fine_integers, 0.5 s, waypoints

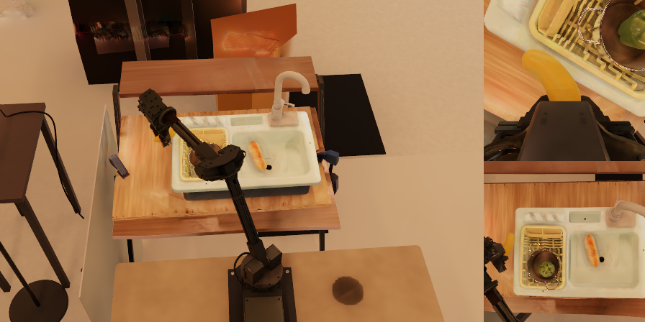R 346 235 119, 9 -10 -99, -86 -51 -3, 27. Camera -623 79 1166, 64 -3 -76, -5 -100 0
34585,23546,11897,26869,-15296,2074,2717

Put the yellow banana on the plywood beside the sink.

34042,28603,967,26859,-14696,1886,2181
